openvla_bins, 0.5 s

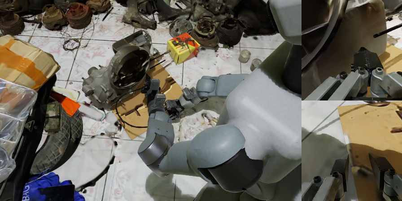R 26 101 1470, -77 54 33, -40 -82 42, 30. L -20 -124 1482, -20 -74 64, 95 0 30, 0. Camera 1321, 0 -52 -86

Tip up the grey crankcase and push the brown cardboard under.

122 120 131 128 130 131 76 127 128 128 128 128 127 0
